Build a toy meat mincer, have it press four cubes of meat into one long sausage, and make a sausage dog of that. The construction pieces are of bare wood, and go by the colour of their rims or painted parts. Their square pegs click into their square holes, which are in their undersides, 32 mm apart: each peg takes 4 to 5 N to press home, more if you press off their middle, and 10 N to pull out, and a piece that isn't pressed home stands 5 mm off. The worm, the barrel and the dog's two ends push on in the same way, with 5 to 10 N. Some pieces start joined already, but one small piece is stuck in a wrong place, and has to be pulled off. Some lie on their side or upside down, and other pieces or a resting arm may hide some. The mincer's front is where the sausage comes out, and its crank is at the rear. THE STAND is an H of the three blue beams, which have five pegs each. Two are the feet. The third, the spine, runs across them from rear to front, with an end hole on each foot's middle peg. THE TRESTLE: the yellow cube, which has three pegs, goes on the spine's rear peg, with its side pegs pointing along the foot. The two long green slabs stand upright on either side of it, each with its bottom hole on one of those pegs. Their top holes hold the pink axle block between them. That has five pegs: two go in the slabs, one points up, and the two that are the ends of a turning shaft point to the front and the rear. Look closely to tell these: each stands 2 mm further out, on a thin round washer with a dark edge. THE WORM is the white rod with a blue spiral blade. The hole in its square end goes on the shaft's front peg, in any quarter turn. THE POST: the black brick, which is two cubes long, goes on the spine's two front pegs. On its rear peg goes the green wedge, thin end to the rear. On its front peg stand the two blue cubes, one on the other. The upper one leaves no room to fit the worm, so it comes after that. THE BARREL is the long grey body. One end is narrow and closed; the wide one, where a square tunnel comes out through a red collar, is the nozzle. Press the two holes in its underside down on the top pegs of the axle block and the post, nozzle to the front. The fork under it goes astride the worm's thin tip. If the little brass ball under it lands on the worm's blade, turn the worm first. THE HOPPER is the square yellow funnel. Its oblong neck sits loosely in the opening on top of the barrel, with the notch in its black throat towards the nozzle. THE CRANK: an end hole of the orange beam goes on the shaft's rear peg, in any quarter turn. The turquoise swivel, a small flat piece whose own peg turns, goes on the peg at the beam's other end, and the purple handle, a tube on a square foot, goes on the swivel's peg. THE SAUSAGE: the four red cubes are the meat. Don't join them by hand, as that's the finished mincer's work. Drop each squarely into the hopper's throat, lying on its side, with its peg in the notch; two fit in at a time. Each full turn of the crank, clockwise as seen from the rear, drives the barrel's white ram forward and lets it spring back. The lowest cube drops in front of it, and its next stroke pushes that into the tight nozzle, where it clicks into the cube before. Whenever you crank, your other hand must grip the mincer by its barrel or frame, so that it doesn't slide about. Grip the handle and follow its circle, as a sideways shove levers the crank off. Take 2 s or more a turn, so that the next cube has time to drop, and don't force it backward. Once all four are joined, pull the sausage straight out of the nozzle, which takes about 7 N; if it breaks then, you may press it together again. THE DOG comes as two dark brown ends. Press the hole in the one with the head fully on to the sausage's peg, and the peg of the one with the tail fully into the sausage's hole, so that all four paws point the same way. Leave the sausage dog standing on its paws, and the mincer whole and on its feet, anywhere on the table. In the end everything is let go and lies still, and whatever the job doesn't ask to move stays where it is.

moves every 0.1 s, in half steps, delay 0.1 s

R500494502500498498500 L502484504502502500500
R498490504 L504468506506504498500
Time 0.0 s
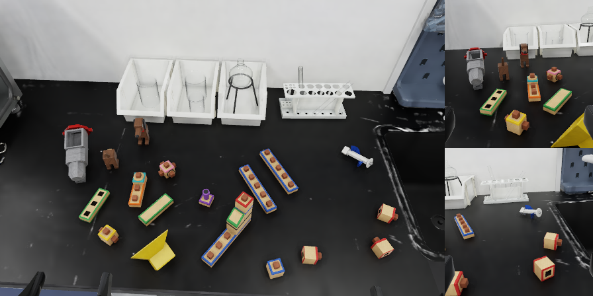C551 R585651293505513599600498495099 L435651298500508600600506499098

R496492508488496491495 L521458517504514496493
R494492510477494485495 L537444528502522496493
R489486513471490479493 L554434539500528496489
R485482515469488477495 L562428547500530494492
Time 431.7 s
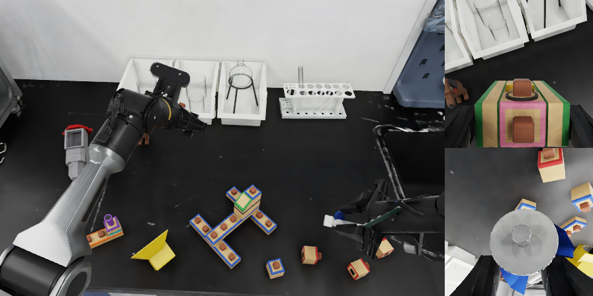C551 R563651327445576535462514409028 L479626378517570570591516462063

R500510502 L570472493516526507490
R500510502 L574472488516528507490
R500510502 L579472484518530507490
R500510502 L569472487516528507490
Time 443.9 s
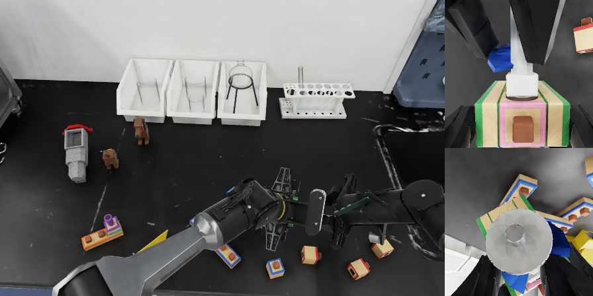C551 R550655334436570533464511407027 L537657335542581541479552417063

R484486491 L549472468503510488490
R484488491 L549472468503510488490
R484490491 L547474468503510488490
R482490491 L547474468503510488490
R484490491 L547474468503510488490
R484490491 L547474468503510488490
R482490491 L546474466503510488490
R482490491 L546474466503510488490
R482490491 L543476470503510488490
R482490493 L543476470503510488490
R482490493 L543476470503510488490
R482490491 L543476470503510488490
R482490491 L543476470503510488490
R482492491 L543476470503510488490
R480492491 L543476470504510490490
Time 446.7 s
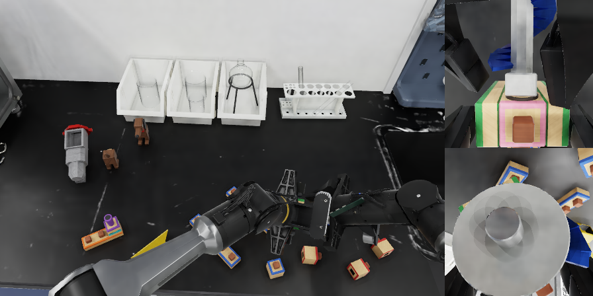C551 R546654333433568532467511406056 L540655333547579540480553418063

R514500501 L485500515
R514500501 L485500515
R516502501 L485500515
R516502501 L487500515
R528490495 L487500515
R538482490 L489500513
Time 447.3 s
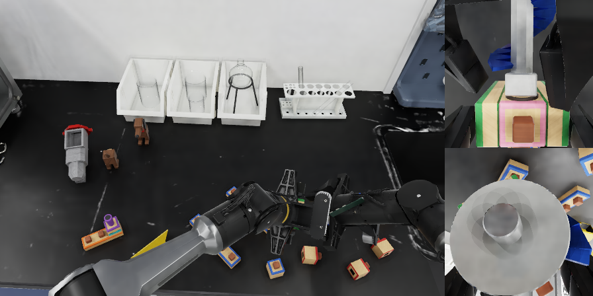C551 R546653333433567532466511406056 L540655333547579540480553418063

R542480490 L489500513
R542482490 L489500513
R540486492500502494500 L488502511
R536488494500502494500 L488504509
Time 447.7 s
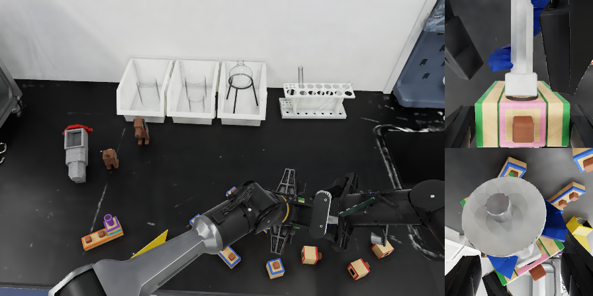C551 R549649331432566532466510406056 L540654333547579540480553418063

R534490496500502494500 L492504504
R534490496500504494500 L494504502
R534490496500504494500 L494504502
R534492494498504494500 L494504502
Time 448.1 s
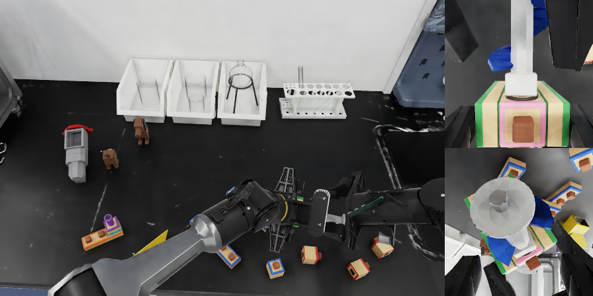C551 R551647330432566532467511406056 L539654334547579540481553418063

R530496497498504494500 L494504502
R526500499498504494500 L494504502
R524502503 L494504502
R522504503 L496504502
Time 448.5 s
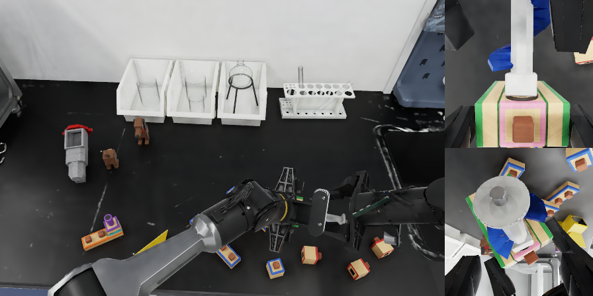C551 R552646329432567531467510406056 L539654334546579540481553418063

R522504503 L498502500
R522506503
R522506503
R522506503
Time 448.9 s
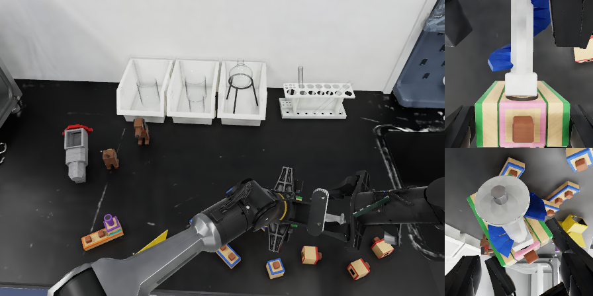C551 R552646329432567531467510406056 L539654334546579540480553418063

R522506503
R522506503
R518504503
R512502501
R506500502
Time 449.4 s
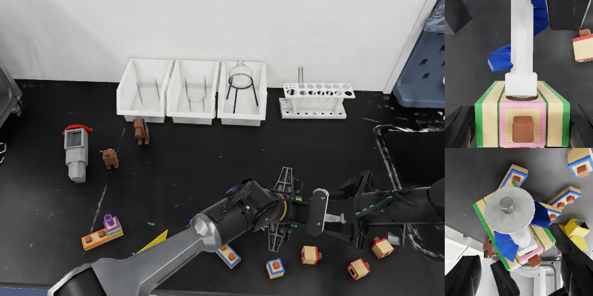C551 R554646329434568532466511407056 L539654334546579540480553418063

hold
hold
R508496500 L500502498
R514490497502500500500 L498504498500500502490
R538484496506504494500 L498506498
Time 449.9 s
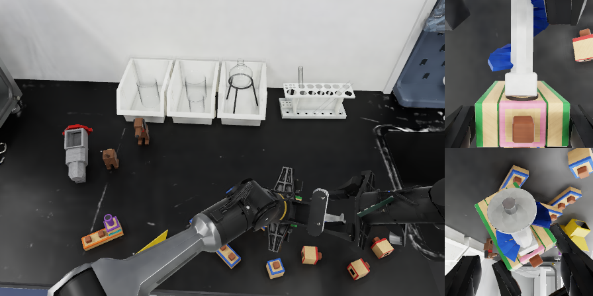C551 R555646329434568532465511407056 L539654334546579540480553418063

R558478497512506489500 L498508496498500502490
R576488502517504479500 L500508494
R586498506523500471500 L500510494
R564504505517498475500 L500510494496500502490
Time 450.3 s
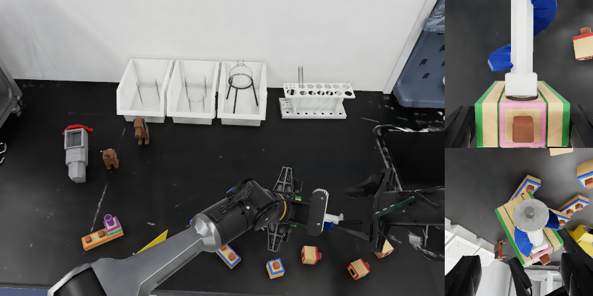C551 R566643329441571539464520409056 L538654334545579540480553418063

R554510503519490471500 L496506492
R552516504520486465500 L491502488
R546520500522478461500 L475490477492498502490
R540522496522476459500 L456478466490494502490
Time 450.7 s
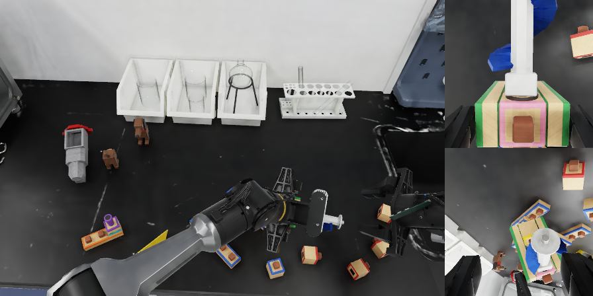C551 R574644329449575542476534409056 L537654333544580540479552417063

R528522495518476463500 L436480459486488503490
R522520495516478465500 L424488460482482503490
R516518495513478469500 L422498464478480503490
R510518496513476469500 L420508466476474501490
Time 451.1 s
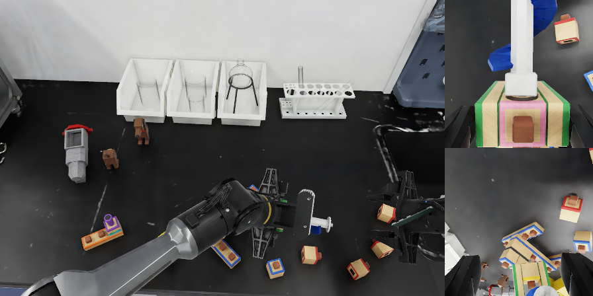C551 R577647327457580542495544410056 L526648327541583538484548414063

R506518494513474469500 L416516464472470501490
R504516496513478473500 L428520469474472501490
R496516494513472471500 L433524473472468499490
R490516492515468469500 L431528477470462499490
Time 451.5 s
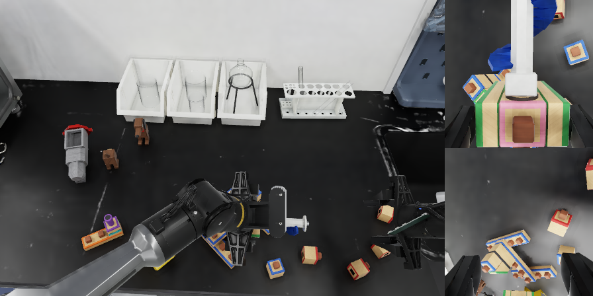C551 R576648324461583540513548413056 L514646323536586536498539408063

R480516491514462467500 L433532481466458500490
R471516489515460469500 L435534485464456500490
R468514492515460471500 L443536489464456500490
R468514494515462475500 L447540488464456500490
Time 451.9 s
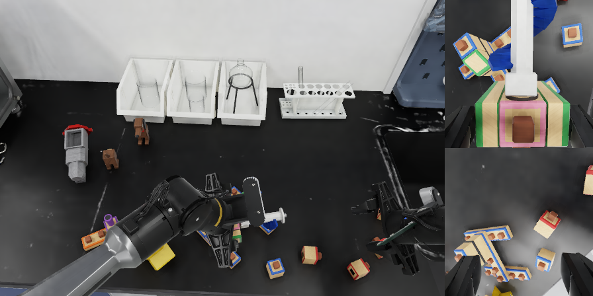C551 R570649321463585536538550422056 L503646321531589532521527406063

R478512499511472479500 L452544492464456502490
R486510503509480484500 L456546494462456502490
R498508506507490488500 L466550504462456504490
R504508510508496492500 L475552511462456504490
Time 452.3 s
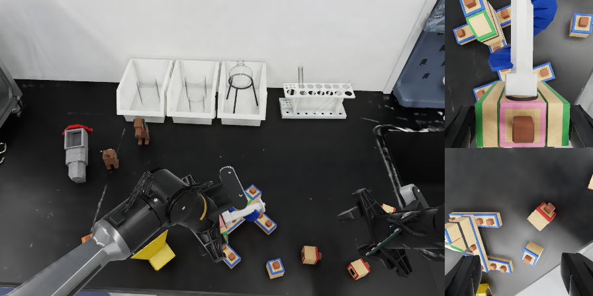C551 R566650319463587534551549429056 L496647322526593527544514411063

R509508512506498492500 L489556525464460504490
R509508512506498492500 L497558528468468504490
R509508512506498494500 L501556526472474503490
R509508514506498494500 L501550514476482503490
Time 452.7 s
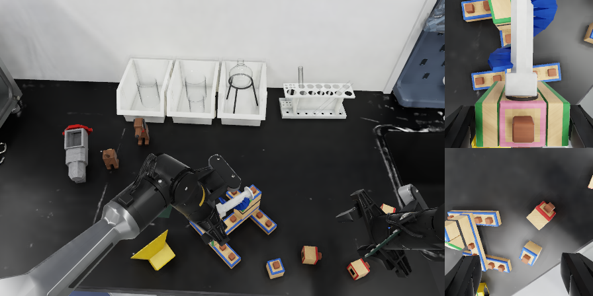C551 R565650319463587534551549430056 L495651328522595522560505420063

R511508514506500494500 L500548506478486505490
R511508512506500494500 L502548502480490505490
R511506514506500494500 L502548500482492505490
R509506514506500494500 L500548498482492505490
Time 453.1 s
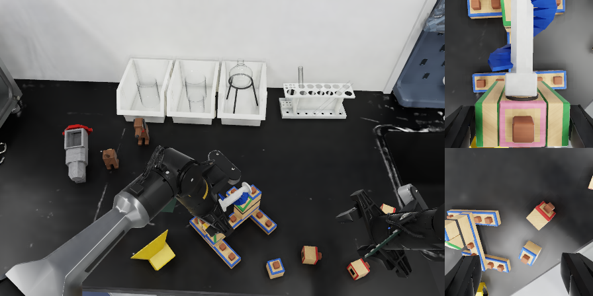C551 R565650319463587534552549430056 L496654330521596520565502424063

R509506514506500494500 L500546498482492505490
R511506514506500494500 L500540496484494503490
R511506514506500494500 L500538494486496503490
R509506514506500494500 L502538494486498503490
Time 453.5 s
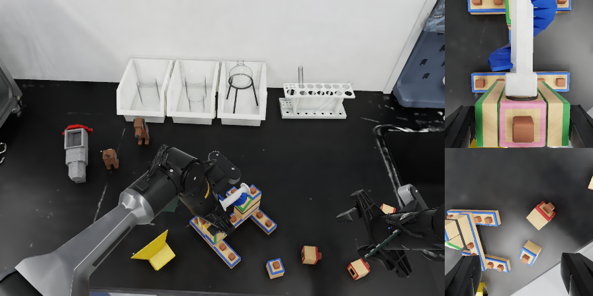C551 R565650319463587534552549430056 L496656331520596519566501425063

R511506514506500494500 L502538492486498503490
R511506514506500494500 L500538490486498505490
R509506514506500494500 L500534490486498505490
R509506514506500494500 L499534488486498505490
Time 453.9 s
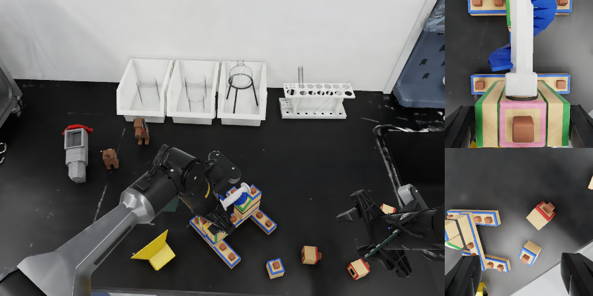C551 R565650319463587534552549430056 L496657332520596518567500426063

R511506514506500494500 L499532488486498505490
R511506514506500494500 L499532488486498505490
R511506514506500494500 L499532488486498505490
R509506514506500494500 L499532488486498503490
R511506514506500494500 L499530488488498503490
R509506512504500494500 L499530488488498505490
R508508510 L497530488486498505490
R508508510 L497532486486498505490
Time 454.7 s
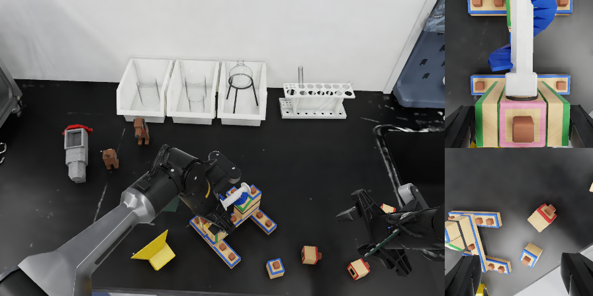C551 R566650319464587535552550431056 L496657332520596519567500426063

R506506510 L497532486486500505490
R506506510 L497530488486500505490
R506506508 L497530488486500505490
R506506508 L497530486486500505490
R506506510 L497532486486500505490
R506506510 L497532486486500505490
R506506508 L497532486486500505490
R506506510 L497532488486500505490
R506506510 L500532490488498503490
R506506508 L502530496492498500490
R506506510 L502530496
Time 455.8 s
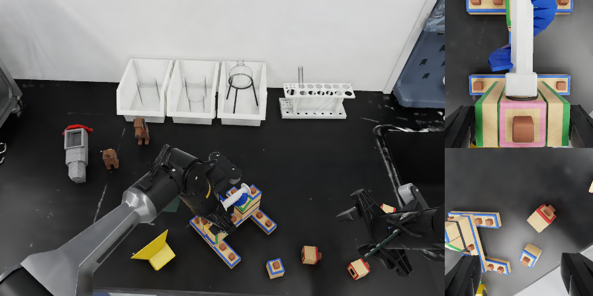C551 R566650319464587535553549431056 L496658332521596518567499426063

R506506510 L500534496494498500490
R506506508 L498532492492500502490
R506506510 L498528490492500502490
R506506510 L498524490492500502490
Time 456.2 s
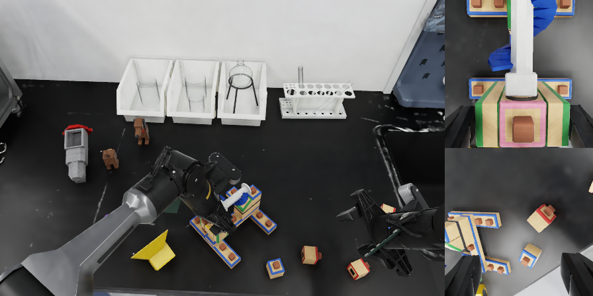C551 R566650319464587535553549431056 L497659333521596519568500426063

R506506510 L498524490492500502490
R506506510 L498522490492500502490
R506506510 L498522490492500502490
R504506508 L498522490492500502490
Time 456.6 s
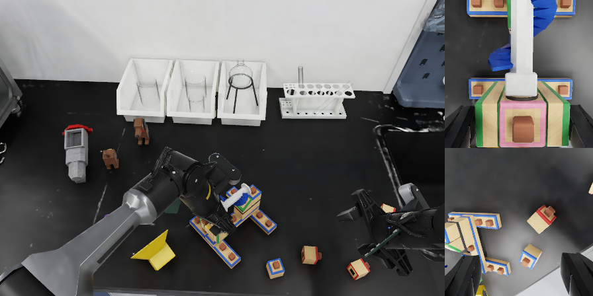C551 R566650320465587535553550431056 L497659333521596519568500426063

R502506504 L498522490492500502490
R500506502 L498522490492500502490
R500504502 L498522490492500502490
R500504500 L498518492492500502490
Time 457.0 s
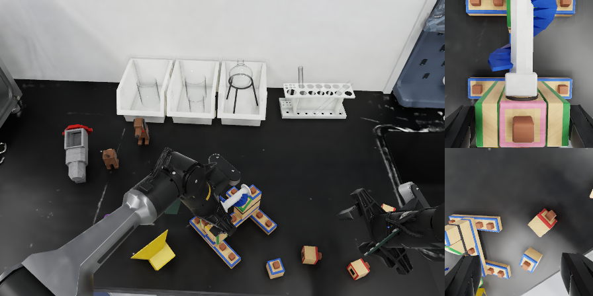C551 R567650320466587536553550431056 L496660332521596518568499426063

R502504500 L498514494494500502490
R500504500 L498508496
R500504500 L498506496
R500504500 L498506496
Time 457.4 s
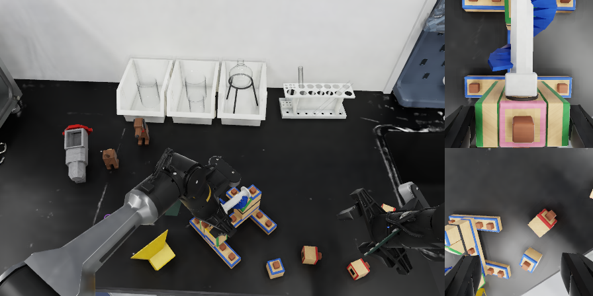C551 R566651320466587536553549431056 L496662332521596516568498427063

R500504500 L498506496
R502504500 L498504496
R502504500 L498504496
R500504500 L498504496
L498504496
L500504496
L500502496
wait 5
L498504496
L498506496
L498506498502500500490
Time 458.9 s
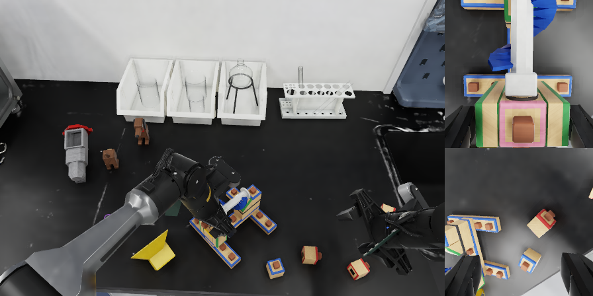C551 R567651320466587536553549431056 L496662332520597516568498427063

L498508498
L498508500
L500510502
L500510504
L500510506
L500510502
L498510500
L498510502
L500512502
L500512500
L498510500
L498510502
L498512500
L498510500
L498512500
L498512500
L498510500
L498512500
L498512500
L498510500
L498510498
L498508498
L496506496
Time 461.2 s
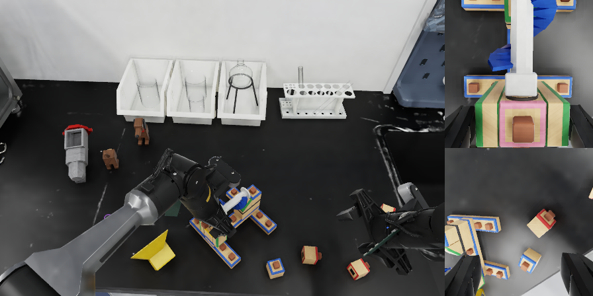C551 R567651320466587536553549431056 L496662332521596517568498427063

L496504494
L498504500
L500504506
L498504506
L496504508
L492504506
L488504503
L490506496
L490506492
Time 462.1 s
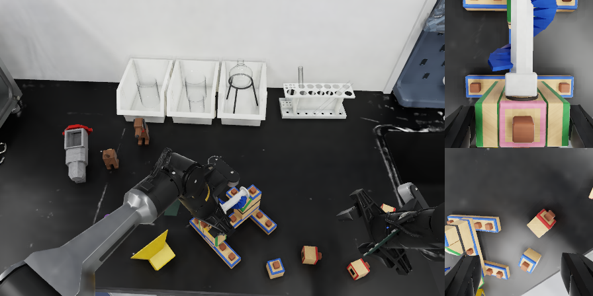C551 R567651320466587536553549431056 L496662332521596517568498426063

L493506488500502502490
L497506486
L504506490
L506506492
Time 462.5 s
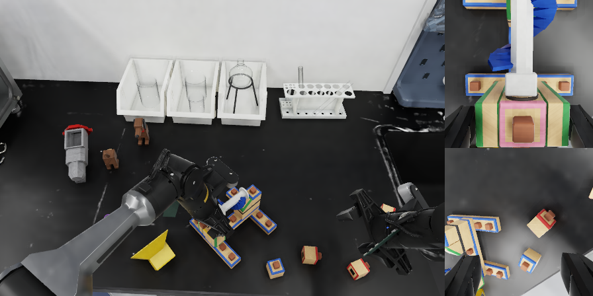C551 R567651320466587536554549431056 L495662332521596517568498426063

L508504496500498502490
L508504500
L504504506
L502504508
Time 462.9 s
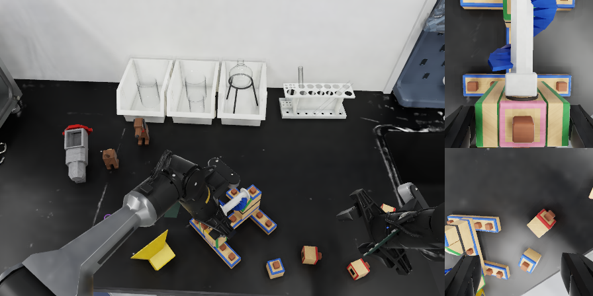C551 R567651320466587536554549431056 L496662331521596517568498427063

L498504510
L494504510500502502490
L492504506
L490504504
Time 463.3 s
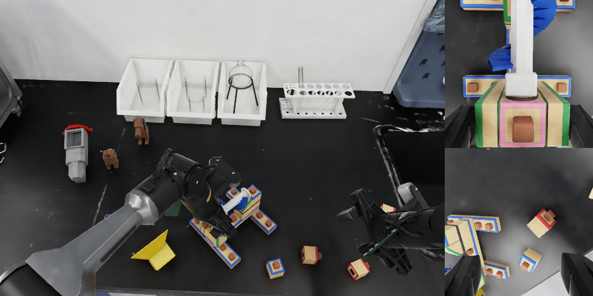C551 R567651320466587536554549431056 L496662332521596516567498426063

L490506500
L492506496500498500490
L494506492
L496506492500496500490
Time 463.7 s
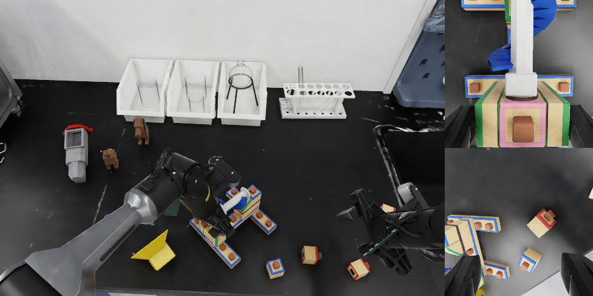C551 R567651320466587536554549431056 L496662332521596517567498426063

L500506492
L502506492
L502504496500498502490
L502506498500502502490
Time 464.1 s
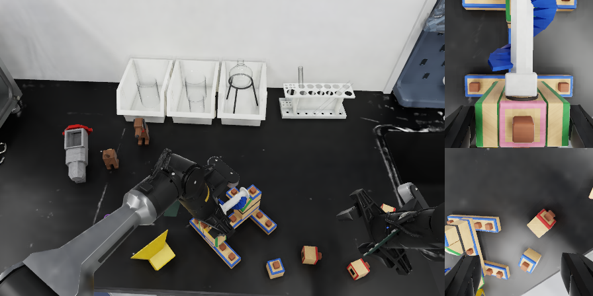C551 R567651320466587536554549431056 L496662332521596517568498427063

L502506500
L502504502
L500504502
L498506502500500502490
L498506500
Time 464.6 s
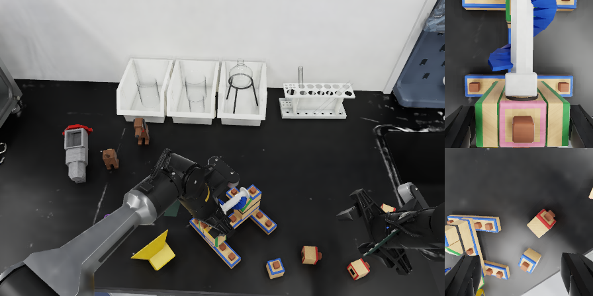C551 R567651320466587536554549431056 L496662332521596517568498426063

L498506498
L498506498
L498506498
L498506498
L498506498
L498506498
L498506498
L498506498
L498506498
L498506500
L498506500
L498506500
L498506500
L498506500
L498502498
L498500496
L500498498
L502498498
L506498502
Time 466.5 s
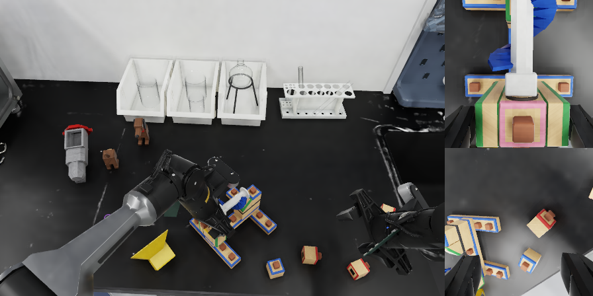C551 R567651320466587536554549431056 L496662332521596517568499426063

L508498506
L506498508
L504498510
L498498508
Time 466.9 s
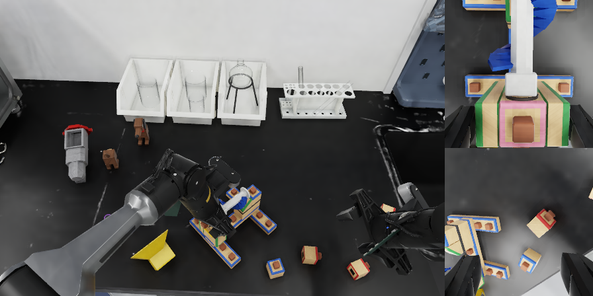C551 R567651320466587536554549431056 L496662332520596517568499426063

L494498504
L492498500
L492500496
L494500492500504500490
L495500488
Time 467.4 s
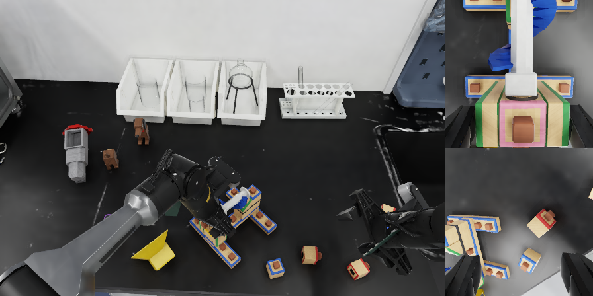C551 R567651320466587536554549431056 L496662332521596518568499426063

L499500488
L506498490498500500490
L506500494
L510500498496498500490
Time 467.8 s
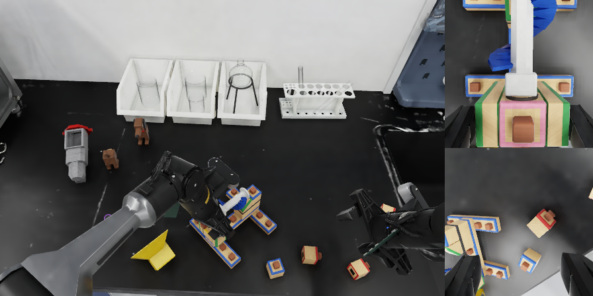C551 R567651320466587536554549431056 L496662332521596518568499427063

L510498500
L508498504
L504498506498502500490
L502498508
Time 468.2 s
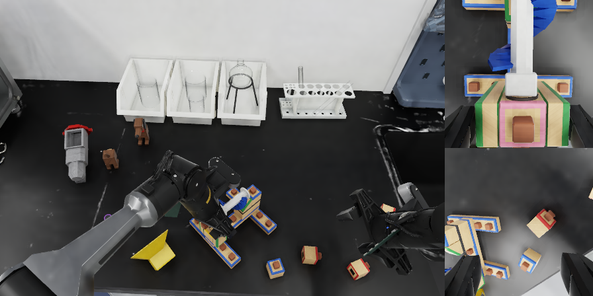C551 R567651320466587536554549431056 L496662332520596517568499427063

L498498508500504500490
L496498506
L496498504
L494498500498500500490
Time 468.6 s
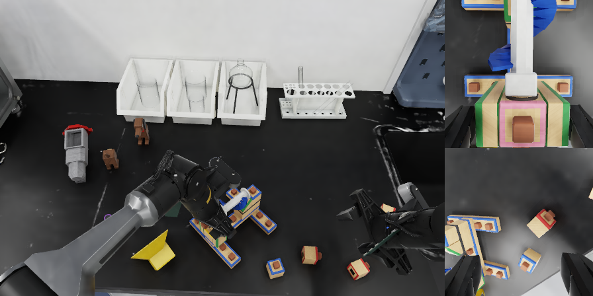C551 R567651320466587536554549431056 L496662332520596517567499426063

L496500498
L496500496498496500490
L498500496
L502500494498498500490
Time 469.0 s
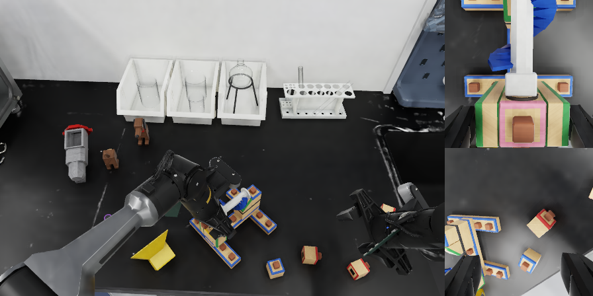C551 R567651320466587536554549431056 L496662332520596517568499427063

L502498496498502500490
L502498498
L504500500
L504498502
L502498502
L502500504
L500500502
L498500500
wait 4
L500496500
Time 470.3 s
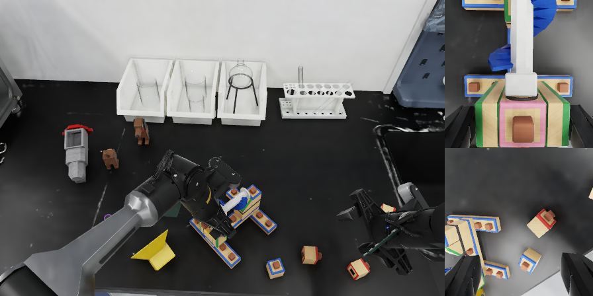C551 R567651320466587536554549431056 L496662332520596517568499426063

L500492500
L498484498
L498476496
L496476498
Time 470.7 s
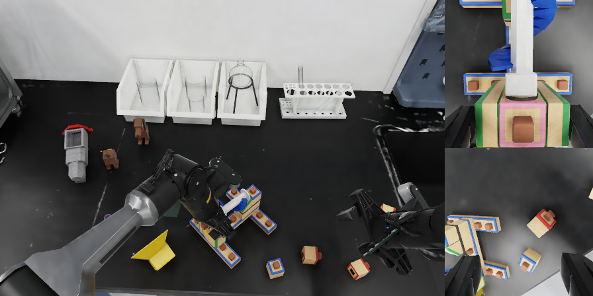C551 R567651320466587536554549431056 L496662331519597515567499426063

L496474500
L500474504506498496490
L500474506506498496490
L502474506506498494490
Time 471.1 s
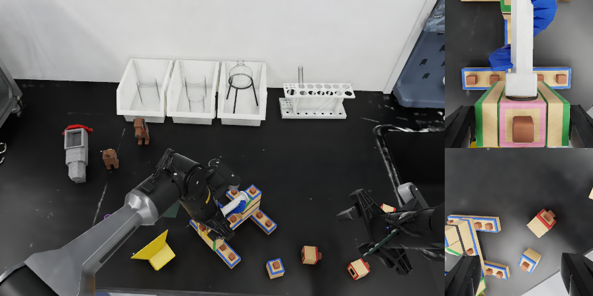C551 R567651320466587536554549431056 L495662330518597514567498426063

L502474506506498494490
L500474506506498496490
L502474506506498496490
L502474506506498494490
L502474506506498494490
L502474506506498496490
L502474504506498496490
L504474504506498494490
L504476504506498496490
L502476504506500496490
L506474510508498494490
L511474516510498492490
L511474516512498491490
L513478517512498489490
L515482519512498489490
L513484515510498492490
L509486512510498494490
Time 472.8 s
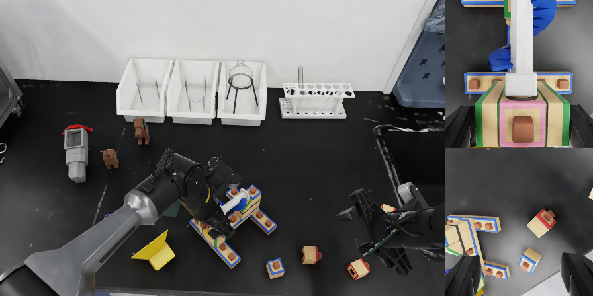C551 R567651320466587536554549431056 L496662332520597516567499426063

L508484510508498494490
L506484510508498494490
L506484508506498494490
L506484508506498494490
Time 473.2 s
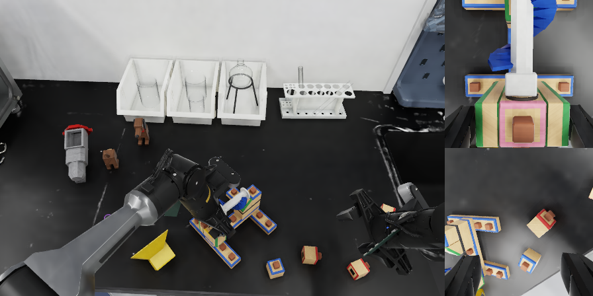C551 R567651320466587536554549431056 L496662332520596517567499426063

L506484508506498494490
L506484508506498494490
L506484508506498494490
L506484508506498494490
L506484508506498494490
L504484506506500496490
L504486506506500496490
L502486504
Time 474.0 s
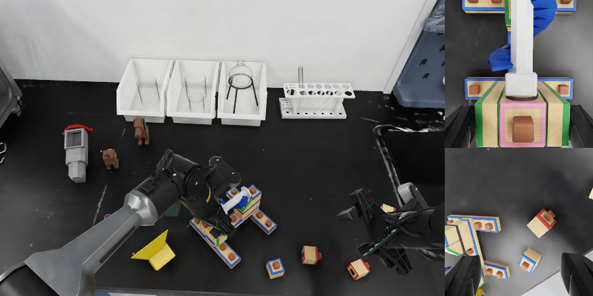C551 R567651320466587536554549431056 L497662332521596518568499426063

L502486504
L502488502
L502486502
L500486502
L500488502
L502488502
L502486504
